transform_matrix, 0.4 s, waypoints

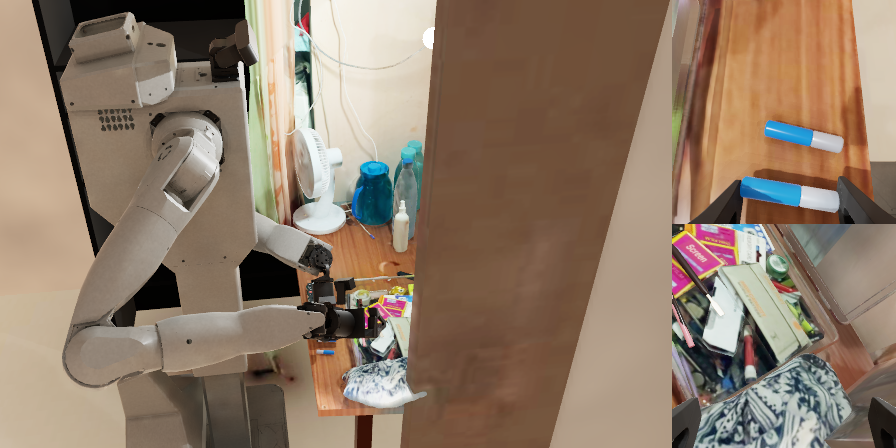R 379 -342 216, 66 48 -58, 74 -51 43, 88. L 305 -168 26, -1 -69 -72, -100 0 1, 49. Camera 144 -1528 1330, 11 82 -56, 99 -13 0
right matrix: 0.092 0.744 0.661 0.379 0.713 -0.513 0.478 -0.342 0.695 0.427 -0.578 0.216; gripper: 0.088
left matrix: 0.009 -1.000 -0.012 0.305 -0.723 0.002 -0.691 -0.168 0.691 0.014 -0.722 0.026; gripper: 0.049

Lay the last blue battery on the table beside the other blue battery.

right matrix: 0.094 0.744 0.661 0.379 0.712 -0.514 0.478 -0.342 0.696 0.426 -0.578 0.216; gripper: 0.089
left matrix: 0.001 -1.000 -0.004 0.302 -0.717 0.003 -0.697 -0.176 0.697 0.004 -0.717 0.019; gripper: 0.005
